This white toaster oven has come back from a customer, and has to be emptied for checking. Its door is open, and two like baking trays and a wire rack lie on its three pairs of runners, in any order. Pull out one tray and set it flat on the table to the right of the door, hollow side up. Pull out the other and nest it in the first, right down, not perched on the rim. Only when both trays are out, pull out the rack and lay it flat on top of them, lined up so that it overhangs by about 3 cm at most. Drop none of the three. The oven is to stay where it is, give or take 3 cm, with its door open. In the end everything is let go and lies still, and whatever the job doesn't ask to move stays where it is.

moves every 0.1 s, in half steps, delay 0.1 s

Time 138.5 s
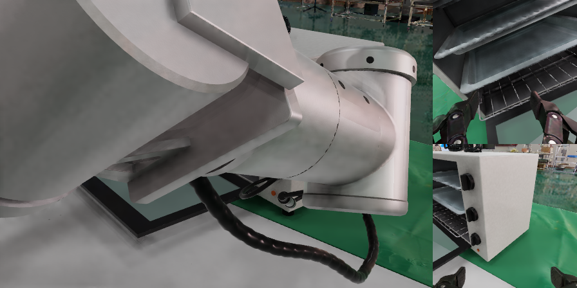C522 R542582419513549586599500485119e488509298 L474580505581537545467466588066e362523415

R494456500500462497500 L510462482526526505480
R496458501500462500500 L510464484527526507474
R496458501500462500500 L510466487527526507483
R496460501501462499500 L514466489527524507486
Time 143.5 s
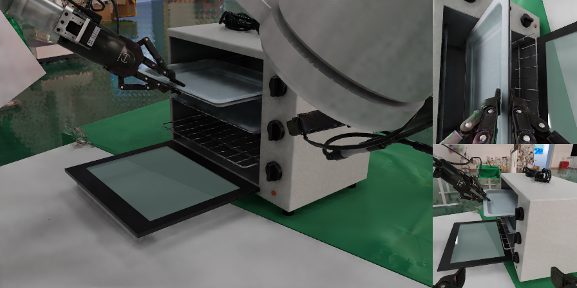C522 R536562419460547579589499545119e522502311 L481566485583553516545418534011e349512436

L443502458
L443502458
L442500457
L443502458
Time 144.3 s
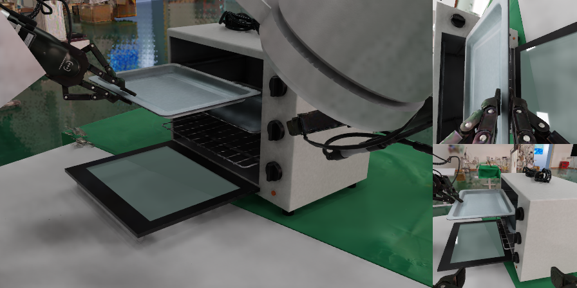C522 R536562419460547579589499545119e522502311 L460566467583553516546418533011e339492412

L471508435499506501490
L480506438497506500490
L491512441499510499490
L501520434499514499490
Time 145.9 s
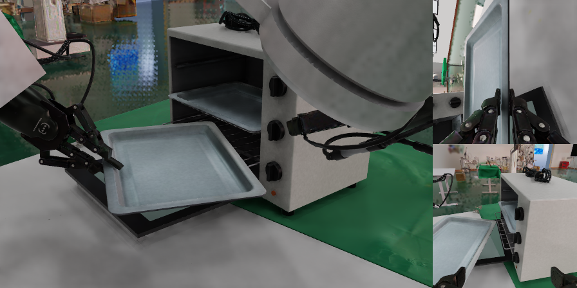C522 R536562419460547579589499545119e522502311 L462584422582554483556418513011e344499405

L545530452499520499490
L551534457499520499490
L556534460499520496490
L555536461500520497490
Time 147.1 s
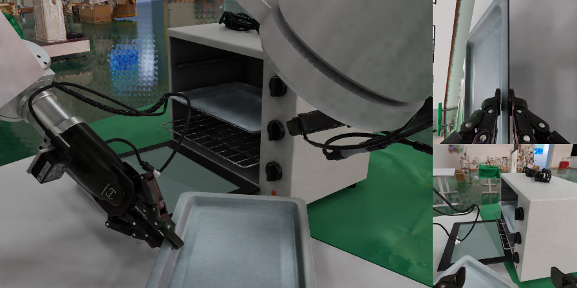C522 R536562419460547579589499545119e522502311 L486605402571554454557418493011e367528422

L525510486499506499490
L521510487
L520508489499504499490
L515506490
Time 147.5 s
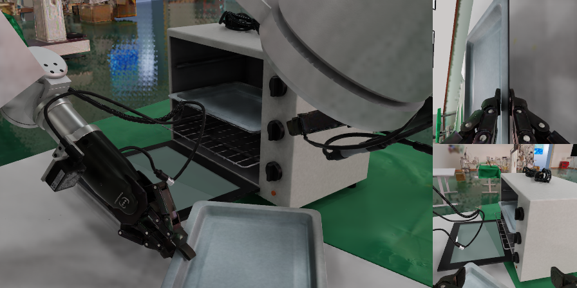C522 R536562419460547579589499545119e522502311 L490608400569554452557418491011e373531423

L515504493
L514502491499504499490
L514504491
L515502493
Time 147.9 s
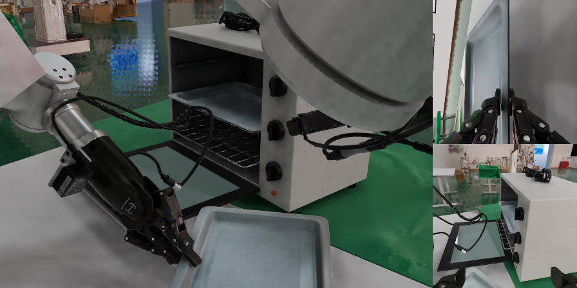C522 R536562419460547579589499545119e522502311 L492610399568553450557418490011e376532424

L510500493
L506498497
L503496497
L504496499
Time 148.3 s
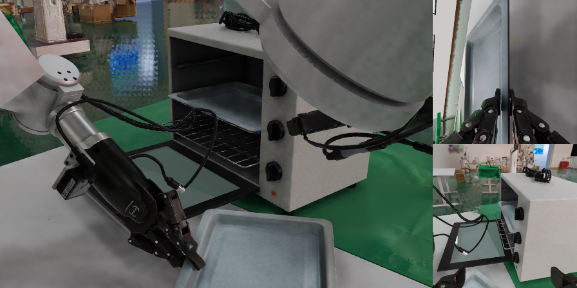C522 R536562419460547579589499545119e522502311 L493610398568553450556418490011e377533424

L504496499
L504494499
L503496497
L501496499
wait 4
L497512497501502504490
L496524496501502507490
L500526497501500507490
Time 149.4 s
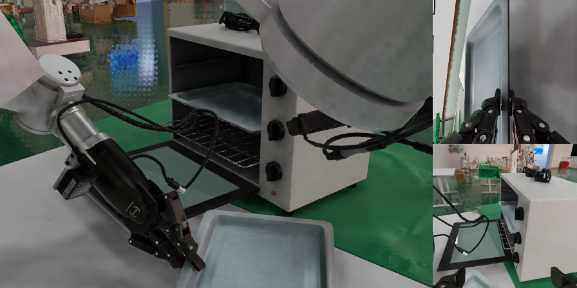C522 R536562419460547579589499545119e522502311 L493611398567554449557419489011e377533424

L500526500
L500520500501500504490
L500518500
L503510500
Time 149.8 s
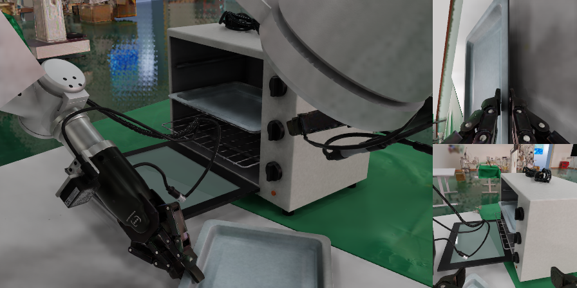C522 R536562419460547579589499545119e522502311 L493616397565557450560421488011e379534424

L501510501
L503502500500500500514
L506496500500500500509
L501490501500500500515
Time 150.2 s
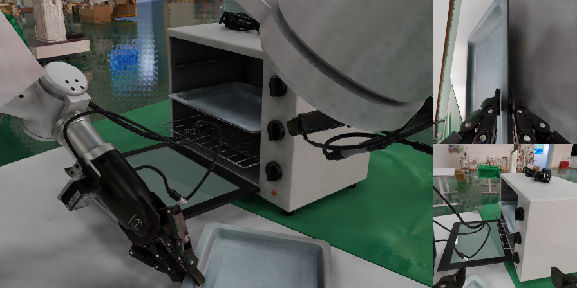C522 R536562419460547579589499545119e522502311 L493617397565557450561421488015e380534424

L494488503501500501509
L477488506501500501507
L463490506
L449482517
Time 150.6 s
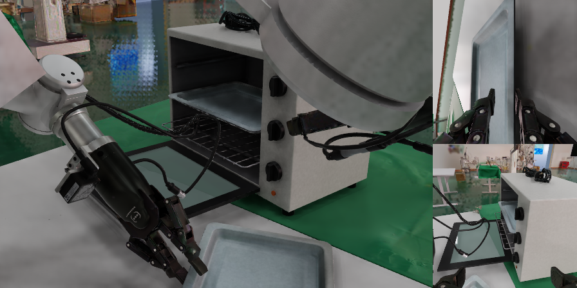C522 R536562419460547579589499545119e522502311 L492614398565557450560421488027e377533425

L444470526
L464468548501494501500
L485474564501488501500
L498476571500486500500
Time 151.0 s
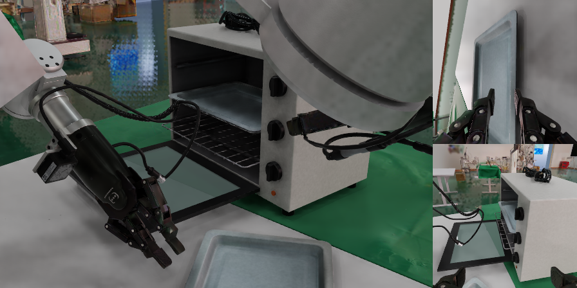C522 R536562419460547579589499545119e522502311 L484607404566557452561421491028e369529427

L498478571500484500500
L496480572501484501500
L496478572501484501500
L498478574503484500500
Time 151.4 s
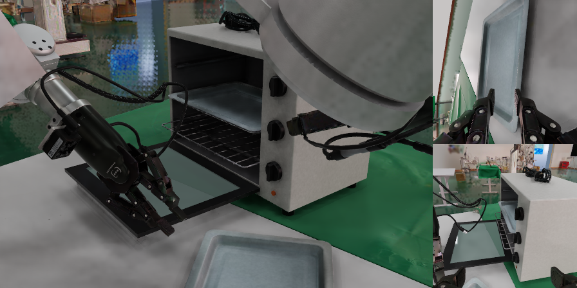C522 R536562419460547579589499545119e522502311 L485602418571557459561421498028e365527429

L496478575503482500500
L495480574501482501500
L496480572500482500500
L498478576501482499500
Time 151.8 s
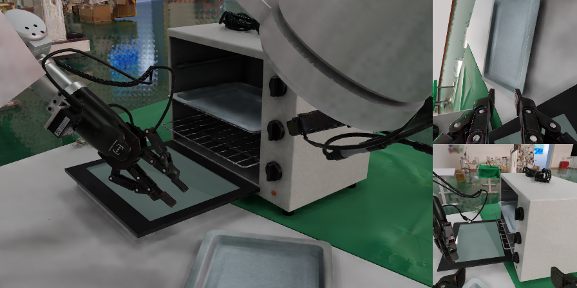C522 R536562419460547579589499545119e522502311 L485597432576556468561421505028e362525430

L496480575503482500500
L496480575503482500500
L495480574501482499500
L496480575501482499500
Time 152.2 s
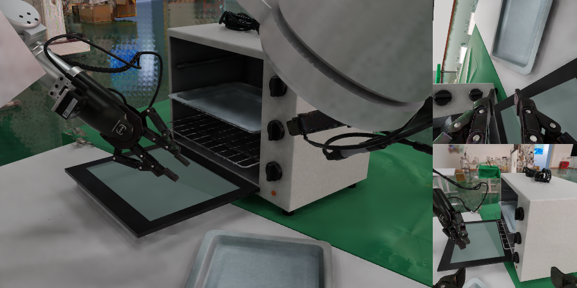C522 R536562419460547579589499545119e522502311 L485592446580555478559420513028e360523431

L496482575503482500500
L496480575503480500500
L496480575503480500500
L498480574501482499500
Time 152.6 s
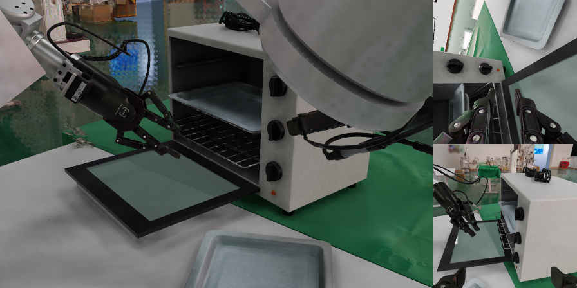C522 R536562419460547579589499545119e522502311 L485587460583555489556420520028e359522432

L498480576501482499500
L498480576503482500500
L498480576503482500500
L502476575504482499500
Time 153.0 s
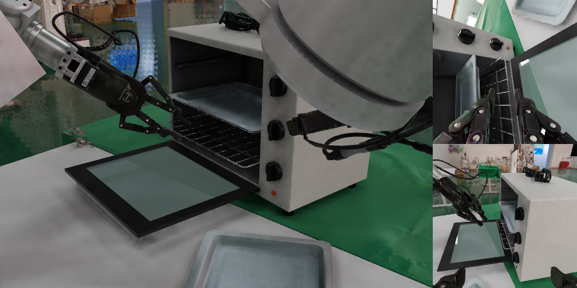C522 R536562419460547579589499545119e522502311 L485583474584554500552419527028e359522433

L501478571504484499500
L500484545503490500500
L500488540503492500500
L502488538501492499500
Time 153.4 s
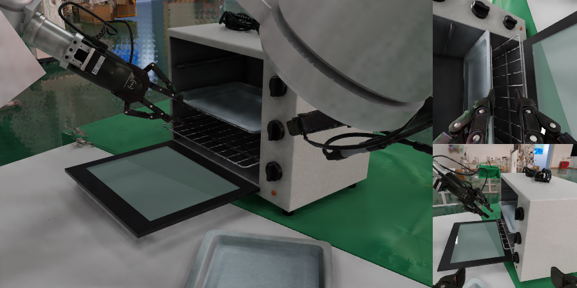C522 R536562419460547579589499545119e522502311 L486579485584553508549418531028e360523435

L499488541503492500500
L497494534501492501500
L499494527501494501500
L500494523
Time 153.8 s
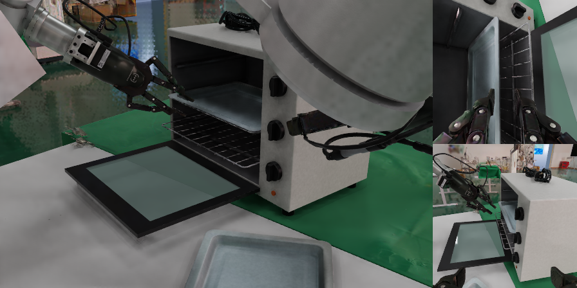C522 R536562419460547579589499545119e522502311 L486577491584553513547418533028e361523436

L499494521503496500500
L497498520
L497498517500496500500
L499496518
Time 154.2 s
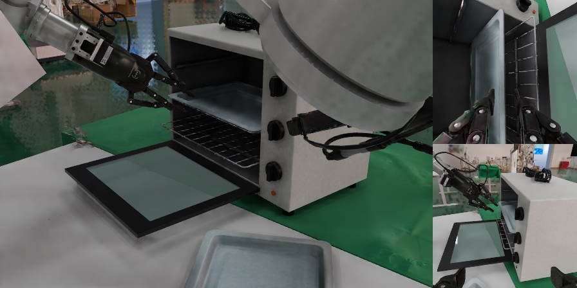C522 R536562419460547579589499545119e522502311 L486576494584553515546418534028e362524437

L497500514
L496502510
L496504504
L496504504
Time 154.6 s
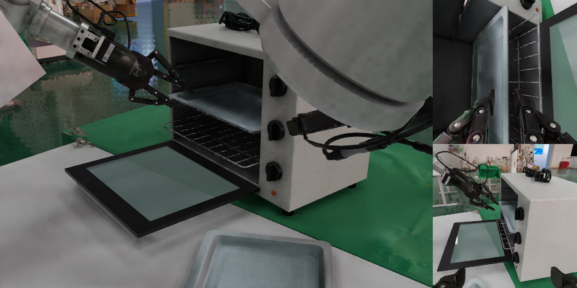C522 R536562419460547579589499545119e522502311 L486575495584553515545418534028e362524438

L496504504
L496504504
L496504504
hold
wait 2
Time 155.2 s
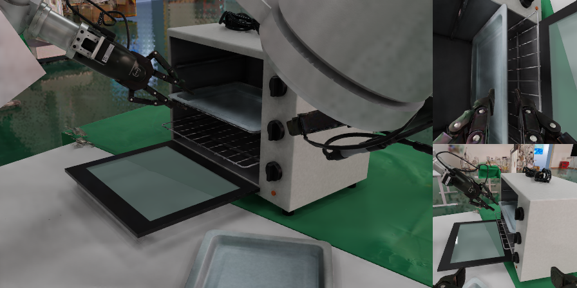C522 R536562419460547579589499545119e522502311 L486576496583553516546418534028e363524438

hold
L521514504
L543526511
L555528509
L554526508
L544522504
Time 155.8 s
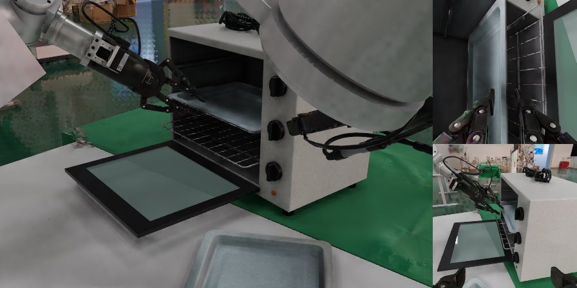C522 R536562419460547579589499545119e522502311 L493581498583554516546418534028e368527440

L537516503
L525510503
L518506501
L508502500500498500472
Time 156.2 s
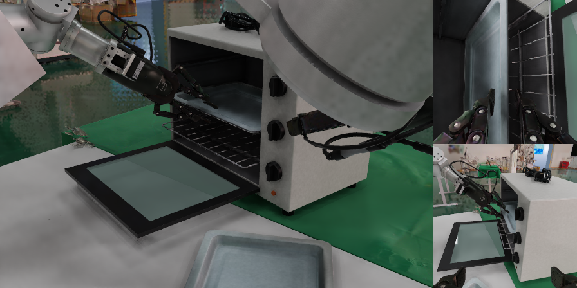C522 R536562419460547579589499545119e522502311 L499584499583553516546418534028e374530442

L504500499500498500472
L506496497500500497482
L504498496499500499490
L503498497499500499490
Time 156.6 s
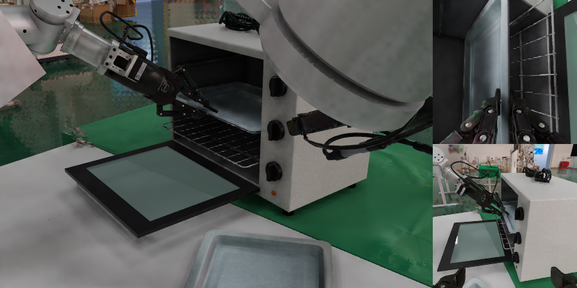C522 R536562419460547579589499545119e522502311 L499585499583553517546418534011e374530441

L503498497500500500490
L480496480
L457494464
L443496452
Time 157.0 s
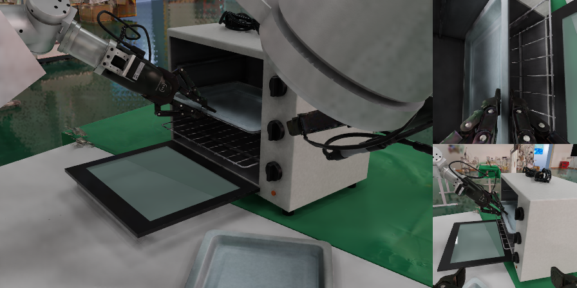C522 R536562419460547579589499545119e522502311 L497584497583553517546418534011e372529439

L440498452
L453498462
L453500462
L449498458
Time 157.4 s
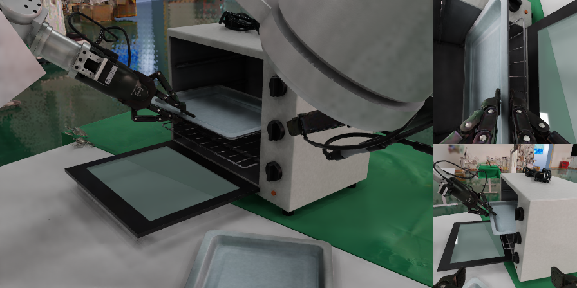C522 R536562419460547579589499545119e522502311 L486584489583553517546418534011e362524431

L444502457
L443502455
L440500455
L442502457
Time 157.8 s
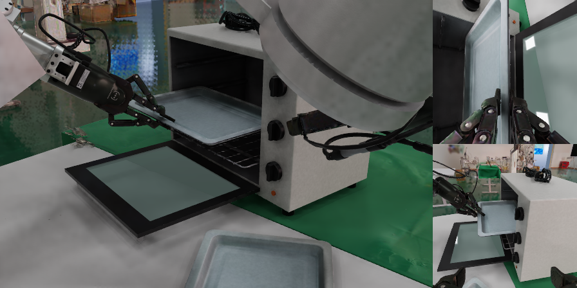C522 R536562419460547579589499545119e522502311 L476583481583553517546418534011e354517423

L442502457
L442500457
L443502458
L447504454
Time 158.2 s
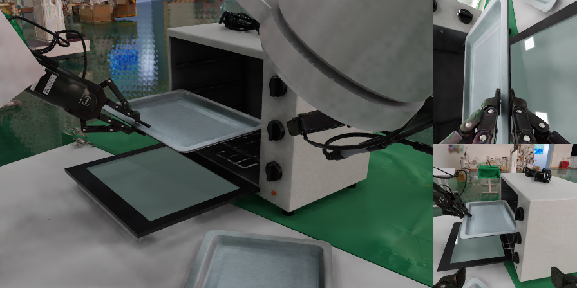C522 R536562419460547579589499545119e522502311 L465584472583553517546418534011e349509413

L449504447499502499490
L457504449
L471510441497506503490
L484512436499508501490
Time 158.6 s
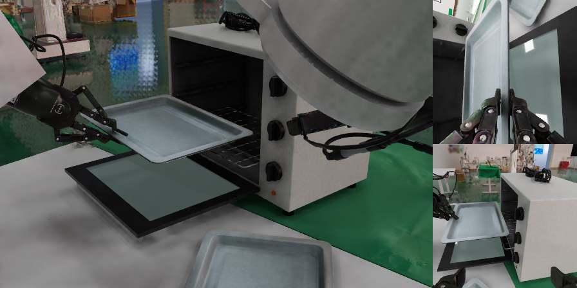C522 R536562419460547579589499545119e522502311 L456584462584553515546418533011e348503402

L492508431499512499490
L499514429497514500490
L508516429499516501490
L515514425499520499490
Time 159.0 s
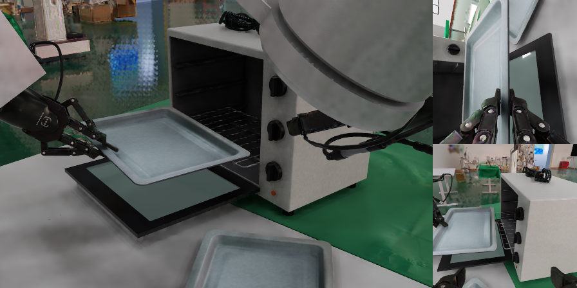C522 R536562419460547579589499545119e522502311 L455587449584553507550418528011e349501398

L508508455499512499490
L511510457500514500490
L518514445500520500490
L525514429499524499490
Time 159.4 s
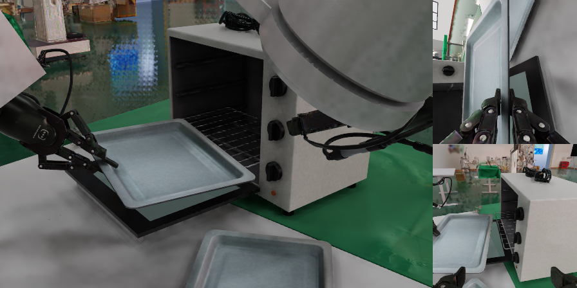C522 R536562419460547579589499545119e522502311 L457589437584553497553418523011e349501398

L517508457499514499490
L519508457499516499490
L525516446500520500490
L532516433500524500490
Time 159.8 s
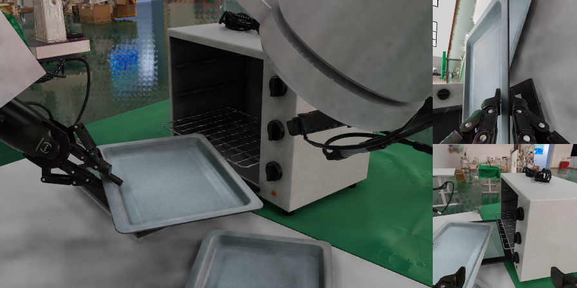C522 R536562419460547579589499545119e522502311 L460592427583553486555418516011e349504402

L539518440499524499490
L548520449500524497490
L552520453500522497490
L556520457499522499490
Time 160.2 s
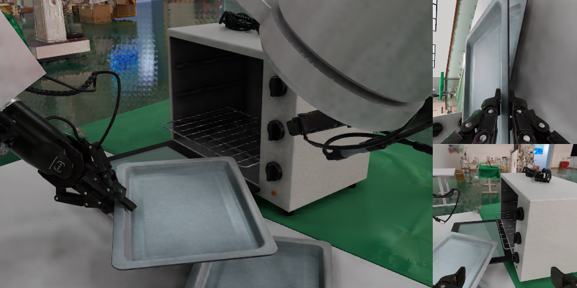C522 R536562419460547579589499545119e522502311 L468597415580553473557418507011e352512408

L560522461500522500490
L563520464501522499490
L542508477500514497490
L542512477500514497490
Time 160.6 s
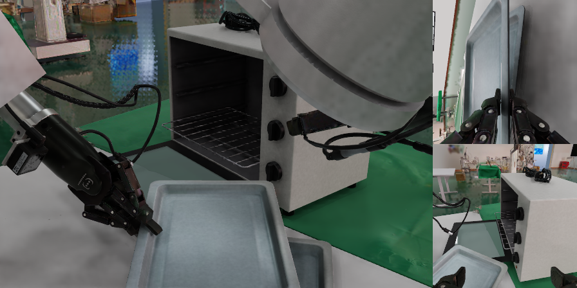C522 R536562419460547579589499545119e522502311 L478602407575554461558418498011e360522415

L545522471500516500490
L551518471499514499490
L539512480499510499490
L530512484499508499490
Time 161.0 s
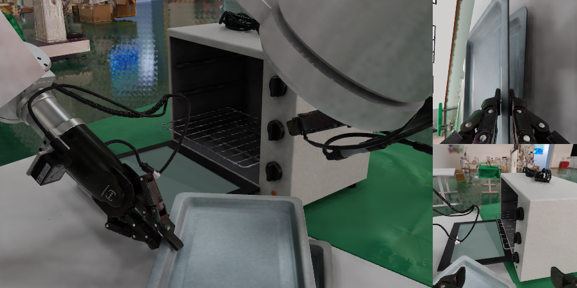C522 R536562419460547579589499545119e522502311 L486606402571553454557418493011e368528419

L525512488499506499490
L521512490500506500490
L517508491
L517504491
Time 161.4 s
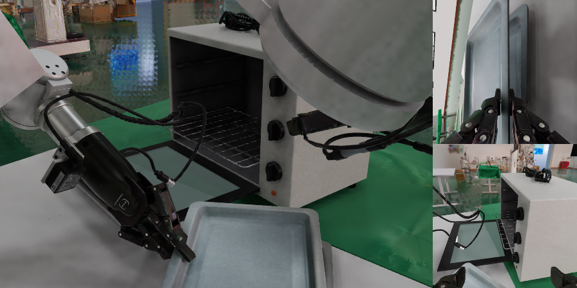C522 R536562419460547579589499545119e522502311 L490608400569553451556418490011e374531421

L514506494500502500490
L513506496500504500490
L514506497
L514504494
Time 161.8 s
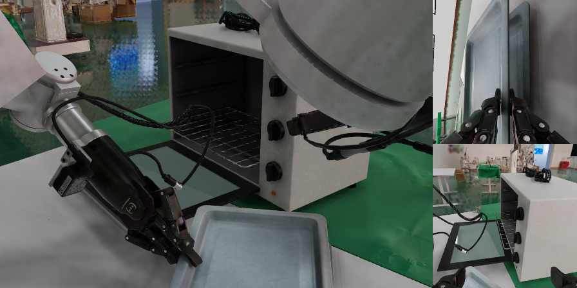C522 R536562419460547579589499545119e522502311 L492610398568554450556418489011e377533422

L510502496
L504500499
hold
hold
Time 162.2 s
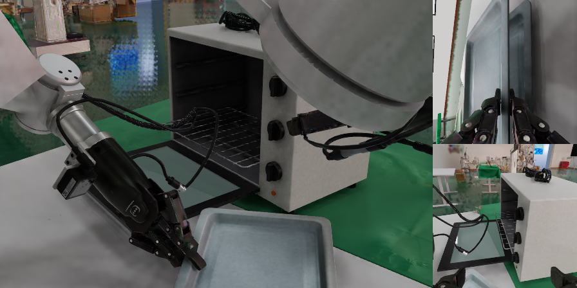C522 R536562419460547579589499545119e522502311 L494610398568553449556418489011e378533422

hold
L506506506500502506490
L507514510500504511490
L509516508500504511490
L506516503500504508490
L503512497500504506490
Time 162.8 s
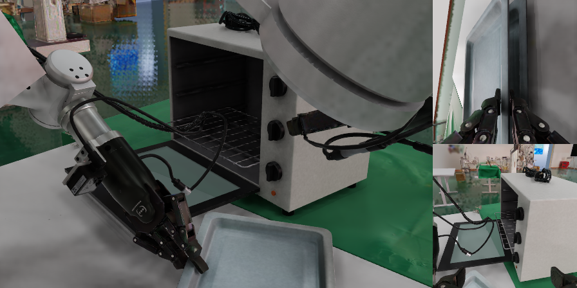C522 R536562419460547579589499545119e522502311 L494613399563558448562422488011e382535425

L501508499
L504500499500500503514
L507494499499500501509
L504484499500500497515
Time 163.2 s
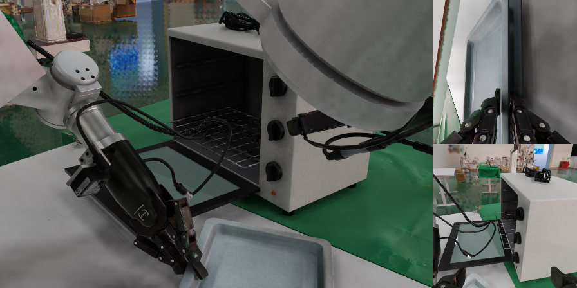C522 R536562419460547579589499545119e522502311 L494615399560560448564424487015e383535426

L494484503501500499509
L477482506501500501507
L466480509
L452468517
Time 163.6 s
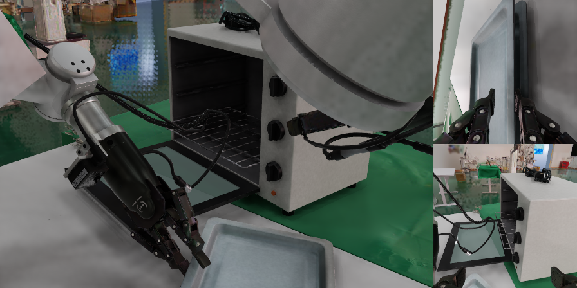C522 R536562419460547579589499545119e522502311 L493611399561560448563424487027e380534426

L444454526
L459458547500488492500
L478466562498476484500
L479488550499480490500
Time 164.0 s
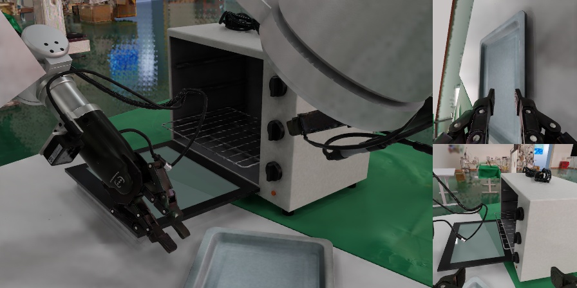C522 R536562419460547579589499545119e522502311 L486602405567556450560420491028e370530427

L482488550499480490505
L485480561498474487505
L481494551499478493500
L481494551494478494500
